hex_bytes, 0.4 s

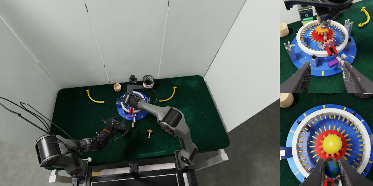R -68 899 511, 0 87 49, 100 1 -2, 19. L -132 888 370, 38 42 83, 91 1 -42, 43. Camera 1051, -1 85 53, 100 1 0

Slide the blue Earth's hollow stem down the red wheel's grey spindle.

7FB7FF800800800800F028008008008028027FA8EB
